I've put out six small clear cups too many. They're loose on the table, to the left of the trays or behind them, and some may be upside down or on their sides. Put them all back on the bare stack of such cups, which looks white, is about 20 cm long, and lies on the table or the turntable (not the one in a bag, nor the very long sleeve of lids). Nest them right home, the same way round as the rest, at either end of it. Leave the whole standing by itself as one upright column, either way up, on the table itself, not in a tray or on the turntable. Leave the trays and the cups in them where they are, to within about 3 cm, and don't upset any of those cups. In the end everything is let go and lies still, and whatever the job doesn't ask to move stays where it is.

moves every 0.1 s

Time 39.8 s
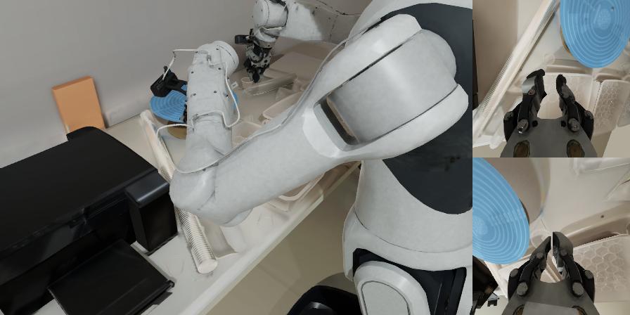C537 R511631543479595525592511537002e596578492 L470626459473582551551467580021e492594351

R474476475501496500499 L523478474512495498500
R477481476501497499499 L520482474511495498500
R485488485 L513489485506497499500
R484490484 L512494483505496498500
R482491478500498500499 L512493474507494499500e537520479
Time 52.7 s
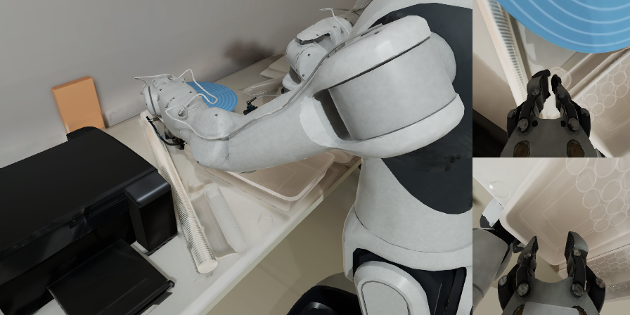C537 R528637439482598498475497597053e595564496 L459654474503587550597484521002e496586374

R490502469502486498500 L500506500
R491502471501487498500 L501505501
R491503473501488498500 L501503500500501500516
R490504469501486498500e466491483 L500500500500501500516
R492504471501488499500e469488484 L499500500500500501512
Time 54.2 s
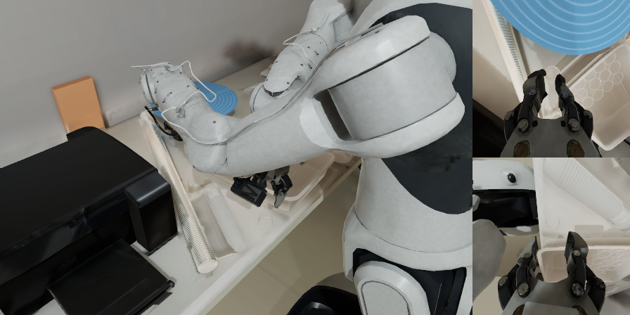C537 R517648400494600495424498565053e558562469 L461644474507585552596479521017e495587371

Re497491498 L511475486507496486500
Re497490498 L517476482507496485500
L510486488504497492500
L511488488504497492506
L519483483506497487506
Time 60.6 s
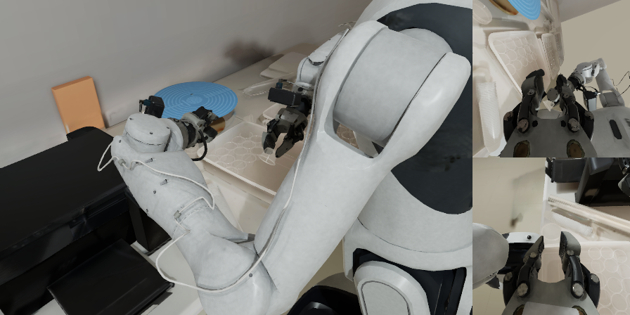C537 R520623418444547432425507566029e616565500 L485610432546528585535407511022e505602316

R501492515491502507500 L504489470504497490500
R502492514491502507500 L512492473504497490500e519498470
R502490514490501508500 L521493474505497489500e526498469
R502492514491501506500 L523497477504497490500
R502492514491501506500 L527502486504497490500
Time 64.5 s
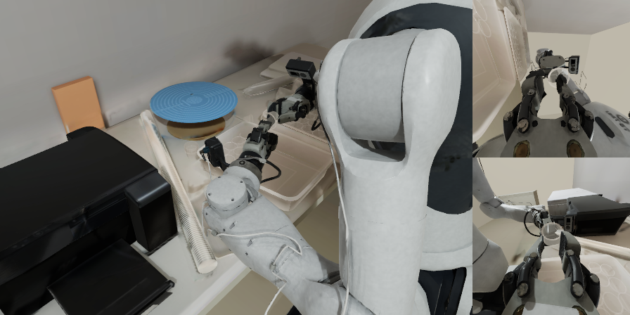C537 R522608435434492425425511565029e627571497 L518615432537487592487401491022e539610309

L502500503
L502500503
L503500504
L503500503
L502500502500500500478
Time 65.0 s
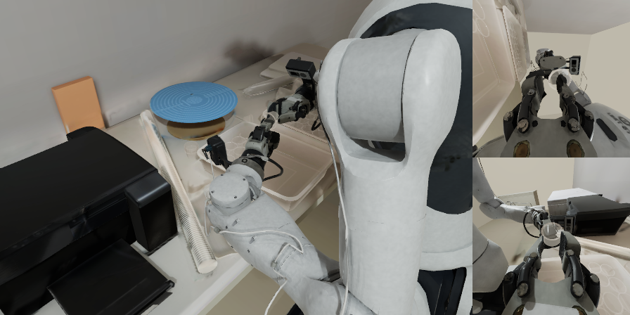C537 R522608435435492425425511565029e627571497 L519615434537487592487401491017e539610310

L501500501500500500478
L500500500500501500490
L500500500
hold
hold
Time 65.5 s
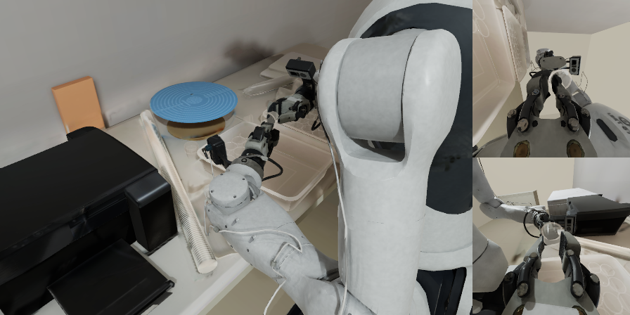C537 R522608435435492425424511565029e627571497 L519615434537487592487401491003e539610311

hold
R501500500500500500524
R501500500500500500524
R501500500500500499516
hold
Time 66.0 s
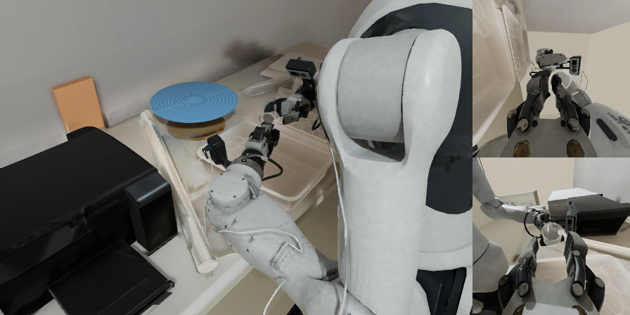C537 R522608435435492425424511564051e628571497 L519615434538487592487401491003e539610310

R503500504 L498500498
R505500507 L497500495
R510501514 L490500489
R515501520 L485500483
R512505528503504495500 L480502487495499504498
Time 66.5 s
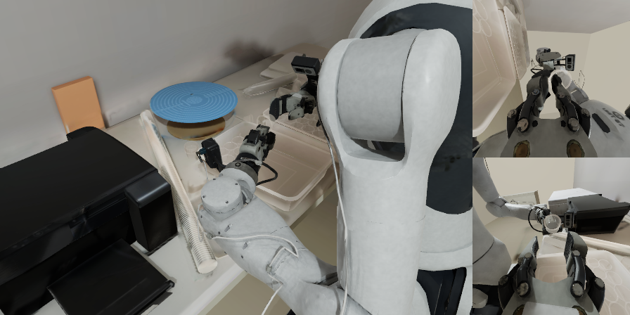C537 R527608441434494425425512565051e632569497 L515615430538488592488401493003e537609308

R508508531505507490500 L478505493490498508498
R504508533506509487500 L476503503488499511498
R500509535507509486500 L475504510487499512498
R499505524505505491500 L482500509493499508498
R498506524505506492500 L485501510493500507498
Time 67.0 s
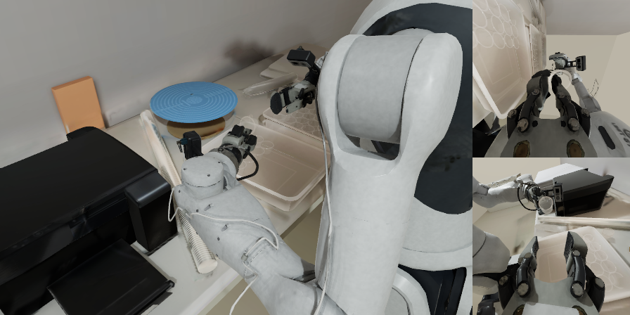C537 R527613455426515434437520575051e640562497 L505617432537512592503401512003e527608308

R497511531506508488500 L482507514488500509498
R497507525504506491500 L485502511492500508498
R496507525505506491505 L486501512492500508498
R495512531506508487505 L482507515488499510498
R496507525505506492500 L486502513493499508498
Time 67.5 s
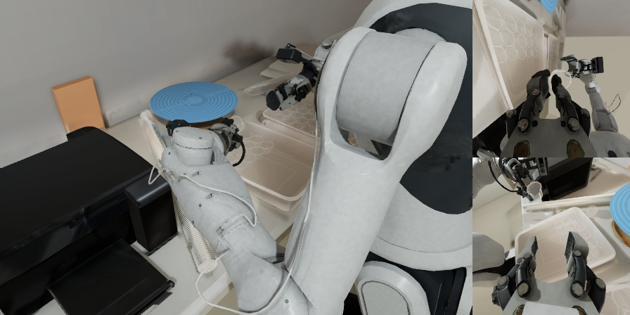C537 R525618468424535446451524584055e641559497 L497620438533535588517406530003e516607314

R495507525505506492500 L487502513492500507498
R495512531506508487500 L483508515488500509498
R495507524505506491500 L486502513492500508498e484498518
R494507523505506492500 L487503513492500508498e484497519
R493512530506508488500 L484507517489500509498
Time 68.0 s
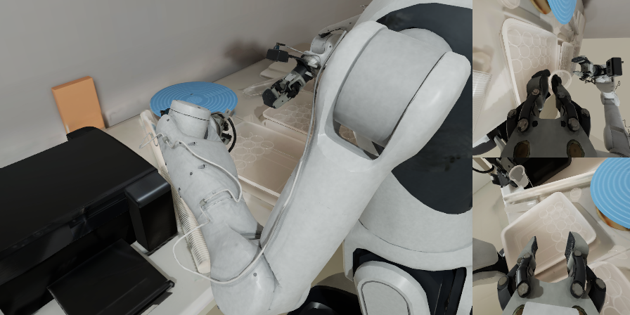C537 R523623479426552457465524590055e640558497 L491624443527552581528415545003e507605321

R494507523504506492500 L488502514492500507498
R493507523504505492500 L488503514492500507498
R494513530506507487500 L485508516489500509498
R494507523505506491500e490504502 L489503514492500507498
R494507522504506492500e489505502 L489504514492500507498
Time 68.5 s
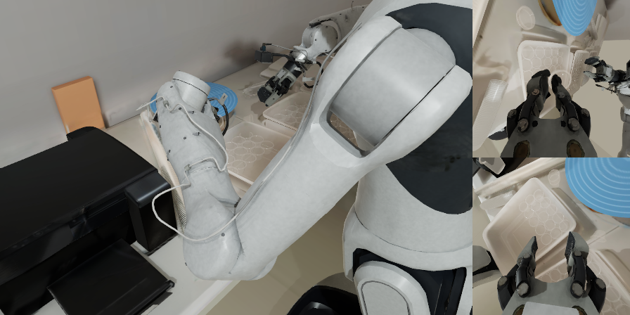C537 R519628492433568470480521596055e634558499 L483627450518569571539429559003e497601332

R494515528505508488500 L485509516488500509498
R494511521504506491500 L489504514492501507498
R493509521505505492500 L489504515492501507498
R495515529506508488500 L485511515488499509498e492488532
R495510521504506491500 L490505514492500507498e496492526
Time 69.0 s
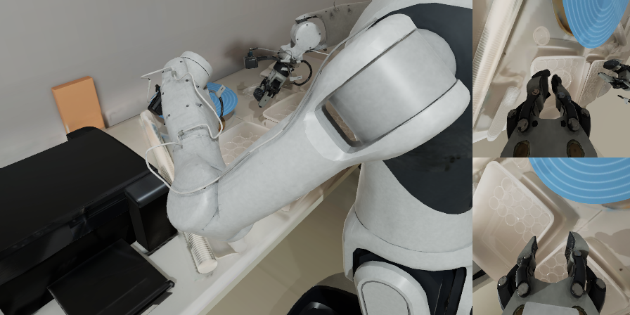C537 R516636505446583486497515599055e623559501 L475632457505584555548450572003e490594346

R495511520504505491500 L491506514492500507498
R496516527506507488500 L486511514489500509498
R495512521505506491500 L491507513492501507498
R496511518504505492500 L491507511493500506498
R498513519504505491500 L491509509492500506498
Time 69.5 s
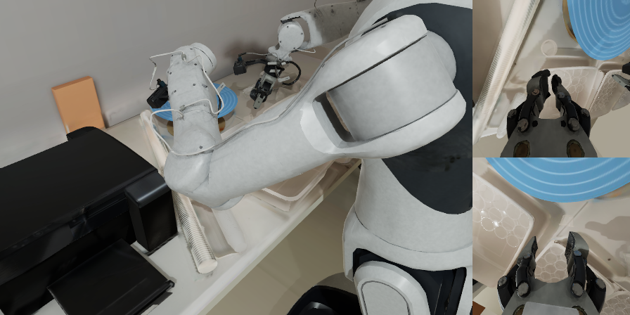C537 R514643515460592497509507599055e612559501 L470636462494591541553468579003e488588358

R498511517504505492500 L493507509493500506498
R498508514503504494500 L493505508494500505498
R499506510502502496500e490506497 L496504506496500503498
R500505508502502497500e492506498 L497503505497500502498e506500511
R499506506501502497500 L498504504497500502498e507501510
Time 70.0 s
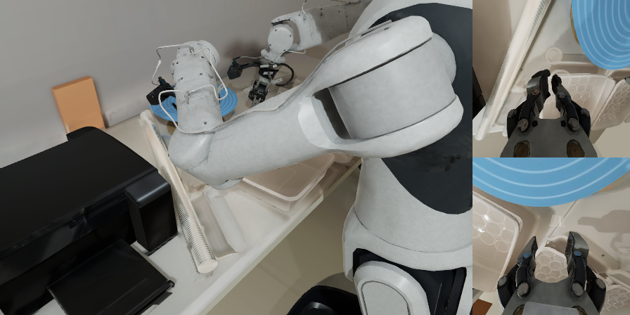C537 R513647521468595503514502599055e605561499 L466639464487594532554479581003e489584366

R499505506501502497500 L500504504498500501498
R500505506501502497500 L499503503498500502498
R502505505502502497500 L499502503
R501505505502502497500 L499502504498501502498
R501505505501501497500 L498502504498501502499
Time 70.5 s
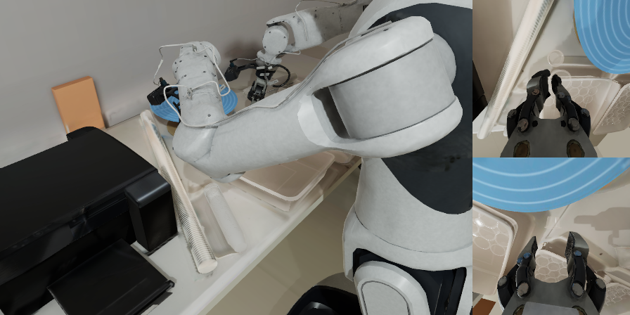C537 R512649523472596506517499599055e601562499 L465640465485594529555484582003e490583369

R501504504 L500501503
R502503502 L500501502
R502502501
R501501501 L501500502
L501499502
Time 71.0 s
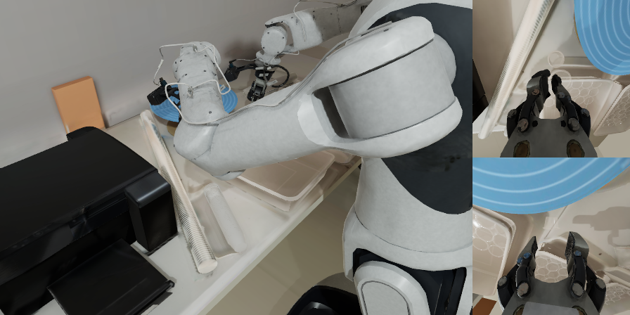C537 R512649524473596506518499598055e600562498 L465641466485595528555484582003e490583370

L501499502
R502501501
R502501501
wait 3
R499511501500501499500 L495505505
R497521500500502500500 L490510511
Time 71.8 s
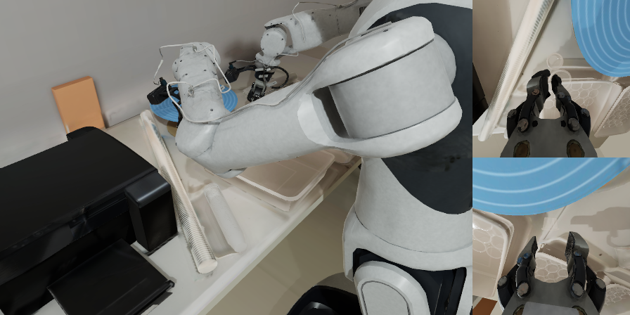C537 R512651524474596506518499598055e599563498 L464641467484594529556484582003e491583371

R497527498 L490517510
R499528499 L492521508
R500523499 L496521503
R500518499 L499517501
R499512500 L500514500
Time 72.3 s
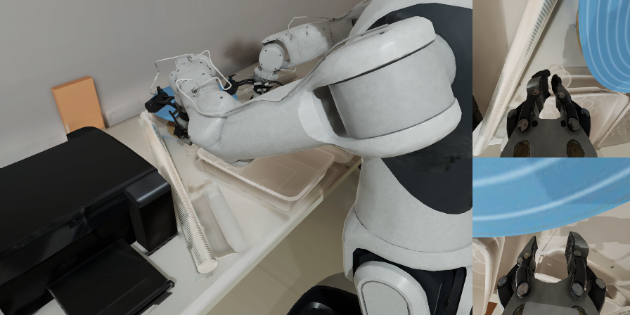C537 R512663524474596506519499598055e595568495 L460651471484594529556484582003e496582378

R499509500 L501513499
R499505499500500500478 L501510499
R500502499500500500478 L501508499
R499501499501500500486 L501505500499499500515
R499500500501500500493 L501503500499499500515
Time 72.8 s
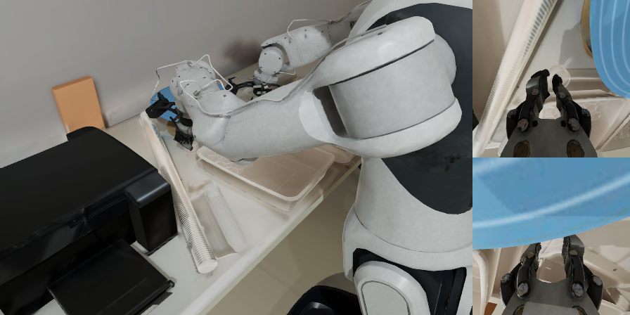C537 R511665524474596507519498598041e594569494 L461654471484595528555485582010e497582379

R500500500500500500493 L501500500500500500511
R500500500500500500493
R500496500 L499497498
R500492500 L499494497
R499479501 L499482498
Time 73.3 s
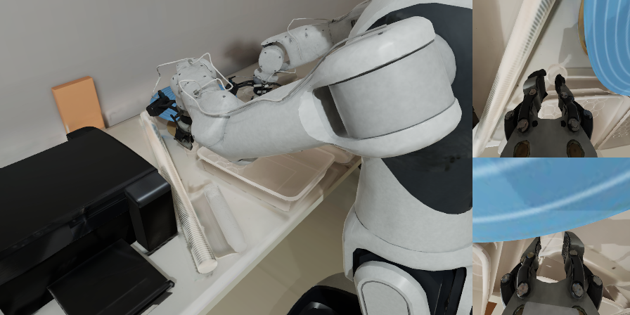C537 R512663524475596507519498598041e596568495 L461652471484595528555485582016e496582378

R499469501 L498472499
R500462498501503505490 L501474492499503500511e491501489
R503461494502506510490e541492511 L505481484497506500511e490504484
R506463491502507512504e546495509 L509486481497506498507
R505465489501507512500 L510490475496507499511
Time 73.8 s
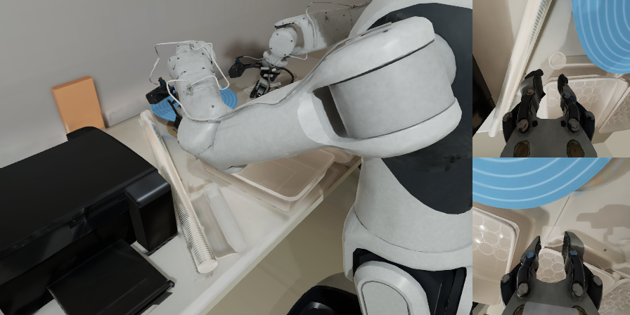C537 R514646522464592513528498596041e610563500 L464641465488596525561487578028e491582372

R505467489500506511490 L513494468495508499510
R503467491499506511490 L513497467495508499506
R500472493497507511504 L513499468495509500511
R497477492494507510500 L515502466495509499510e483494473
R498481493494506509490 L515503467495508499506e483491474
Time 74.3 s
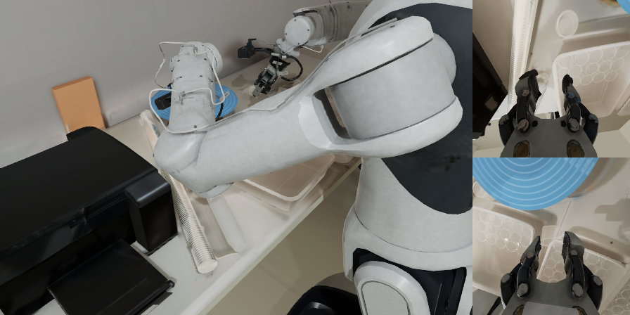C537 R515632517449585513539509592041e624561500 L472640449494598519572492569044e484582358

R497484494493505509490 L511502467494509501511
R496486494492505509504 L515503467494509499510
R495487494492505509500 L514505467495508499506
R497492497495503505490 L514507466495508499511e488489477
R499497500 L516508466494509498511e487486478
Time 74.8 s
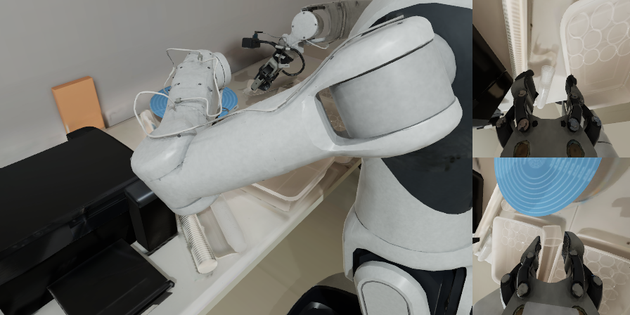C537 R514627515440580508543524587041e629561500 L479642433498599510582496557060e479579347

R499498500500500500504 L511507467494509500507
L513508469495508499500
R499498500500500501490e501505499 L513510471495507499500
R499498500e501505499 L511510475496506499500e493488487
R499499499500500500504 L509508479497505499500e492484490
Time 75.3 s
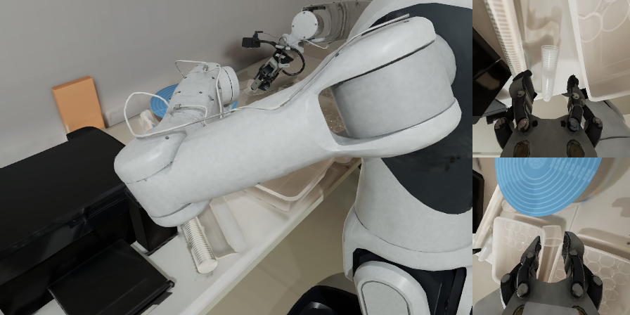C537 R514627515440579508543524587041e629563499 L485646420500600503589498546064e476575340

L502504485497503500500
R499498500500500500490 L503504489498503500500
R499498500 L504505490498503500500
R498498501500501501504 L504505490498502500500e494487499
R498498501 L503505491498502499500e493484500
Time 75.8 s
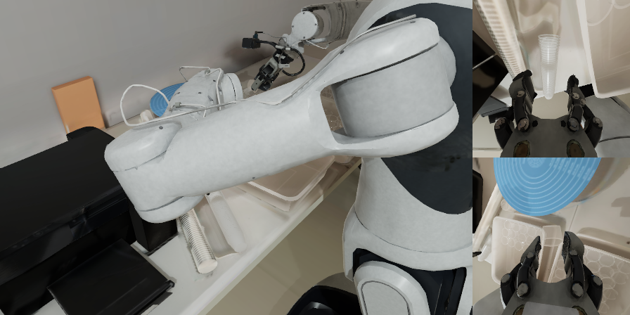C537 R514627515440580508543524587041e629563499 L488648416501600501591499541064e474571338

R499498500500500501490 L499503492
R499498500 L500503493
R499498500500500500504 L502503493499501500500
L502504493e496488501
R499498501500500500490 L502503493498501500500e495486502
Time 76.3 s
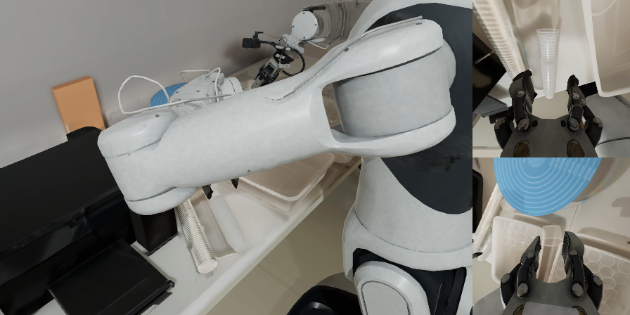C537 R514627515440580508543524587041e629563499 L488649413501600499592499540064e472568338

R498498501 L498501495
R498498500500500501504 L500500497
R498497500 L501501498
R499498500500500501490
R499498500 L501501498
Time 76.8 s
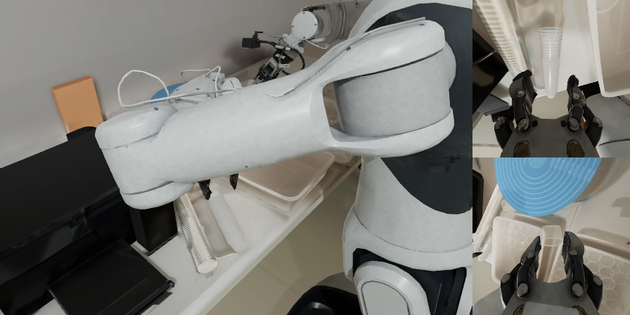C537 R514627515440579508543524587041e629563499 L488649413500600499592500539064e472566338

R499498500500500500504 L501501498
L501501498
R499498500500501500490
R499498501
R498497500500500501504
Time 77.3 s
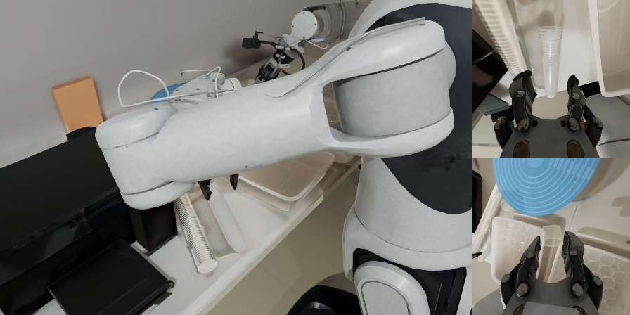C537 R514627515440580508544524587041e629563499 L488649412500600498592500539064e472566338

R498497500
R498498500500500501490
R499498500
R499498500500500500504
R499498500
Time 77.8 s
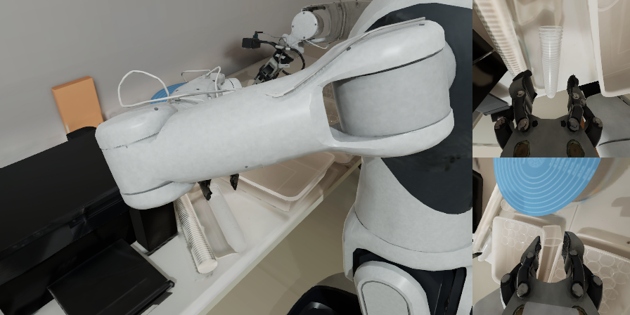C537 R514627515440580508543524587041e629563499 L488649412500600498592500539064e472566338

R499498500500500501490
R498498500
R499498500500500500504
hold
R499498501500500501490
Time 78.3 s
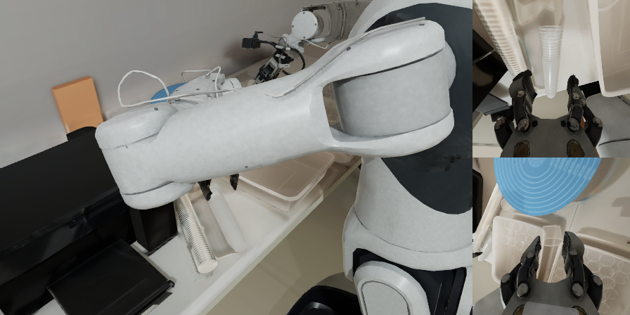C537 R514627515440580507543524587041e629563499 L488649412500600498592500539064e472566338

R498498501
R499499501500501500504
hold
R499498499500500500490
R499498499
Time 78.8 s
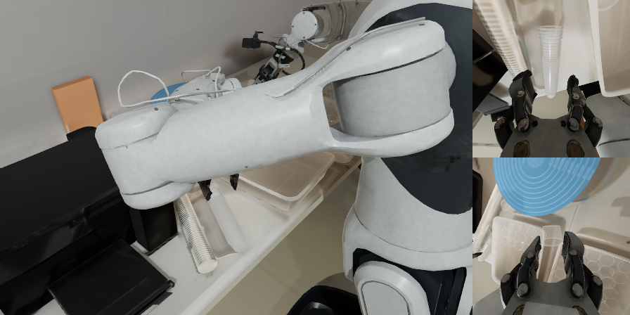C537 R514627515440580508544524587041e629563499 L488649412500600498592500539064e472566338

R498498500500500501504
R498498500
R499498500500500501490
hold
R499498500500500500504
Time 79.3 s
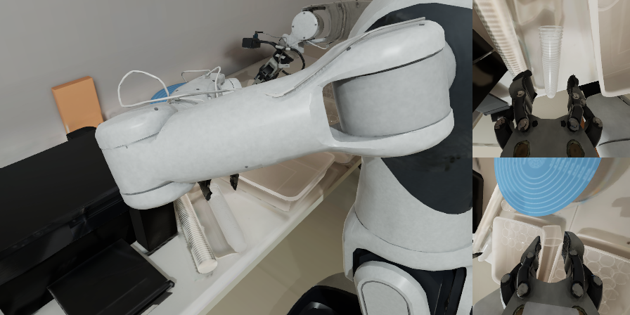C537 R514627515440580508543524587041e629563499 L488649412500600498592500539064e472566338

R496492497494503505500 L501510499500501500500
R492486493489506510490 L503520498500502500500
R492484494487508512490 L503526498
R492485492487507512504 L503526499
R493485493487508511500 L501522500
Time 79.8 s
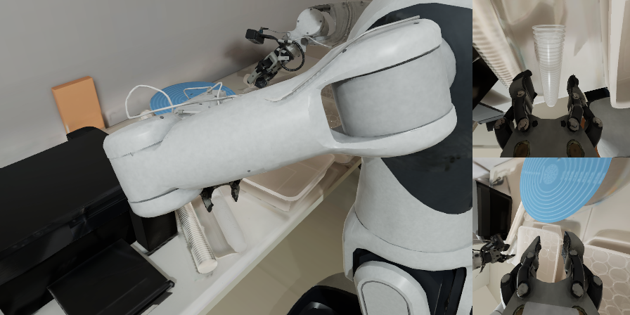C537 R510620512427568500546549574041e633564498 L489659411500600498592500538064e473570339

R493486492486509510490 L501517501
R493486492486509509490 L501512502
R493487493486509508504 L501509501
R493487494486510508500 L500505501501501500486e499497503
R493488493486510507490 L500502502501501500486e498496503
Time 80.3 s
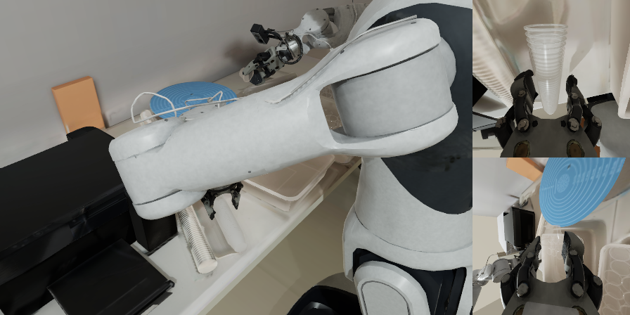C537 R506613508417555497547573550041e636566497 L489664411501600498593500538056e474572340

R494488492486510507490 L498499502500501500483
R494487493486510507504 L499499502500500500490
R494488493485510506500e504510496 L500499502500500500487
R494489493485510506490e503510496 L501499502501500500490
R493490492484510505490 L500500502501500500487
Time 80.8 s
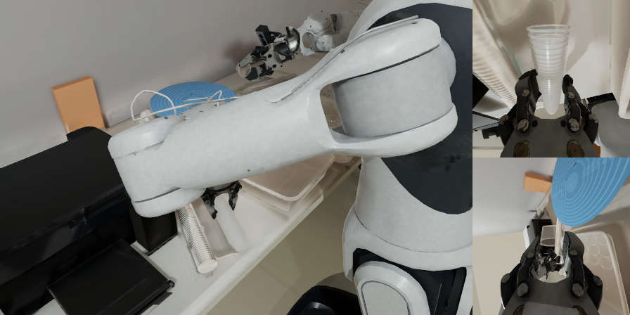C537 R504608506411545500544588519041e638569495 L489664411501600498593500538045e474571340

R494491492484510504504 L500500502500500500487
R494489493485510503500 L500496502500500500487
R494490492484509502490 L500491502
R494490492484509502490 L499479502
R494491493484509502504 L498468503
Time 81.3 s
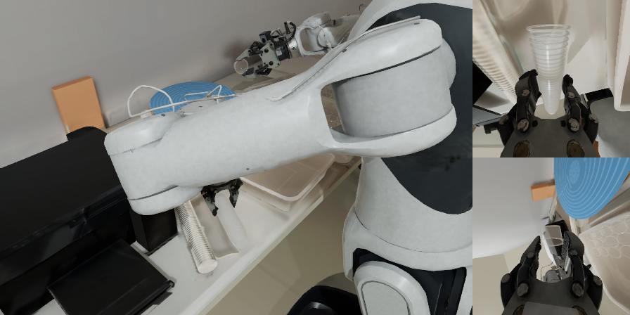C537 R501604503409542505540590484041e637571495 L490659410502600497593500538045e473569338

R495492492484509501500 L497465508507500503490
R495492493483509500490 L496466510513501506490
R495492493483507500490 L494467512516501506490
R495493494484507500504 L493466517517501506490
R497495496491504500500e497508498 L495477513511500504490
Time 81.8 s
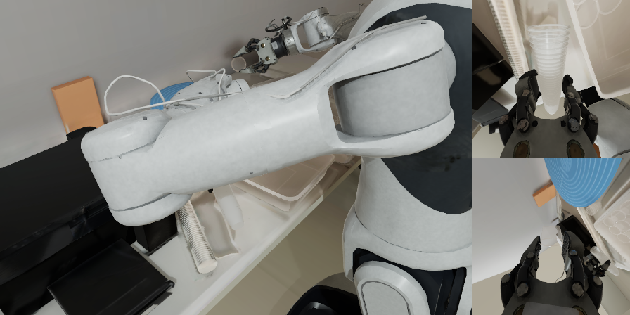C537 R499601500410544506536581453041e635574494 L487643416493598519593499537045e471564329

R497495495490504499490e496508498 L495478514511500504490
R497496496485506498490 L492473520515500506490
R497495496490503499504 L494479515511500505490
R497496497490503499500 L494481516511500504490
R497496497485505498490 L491476522515501506490
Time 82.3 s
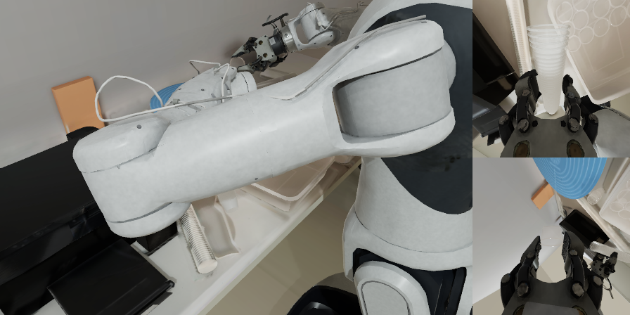C537 R499601498412547503535569436041e634576494 L485634423486592537593499537045e471562324

R497495498490503499490 L493481516511500505490
R497495499490502499504 L495482516511500504490e504508493
R498496497485503497500 L491477524515501505490e505510492
R498495498490503498500 L493484517511500503490
R497495499490502498490 L493485517510500504490
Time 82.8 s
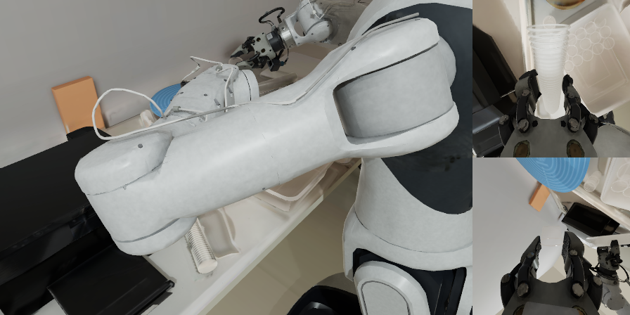C537 R498600496414551496533550420041e631577494 L480624433479579557593499537044e473565321

R497496497485502497490 L490479525514500506490
R497495499490501499504 L493484519511500504490
R497496499490500498500 L494486520511500504490
R498497497484500497490 L490482527515501506490
R498496500489500498490 L493486520511501504490
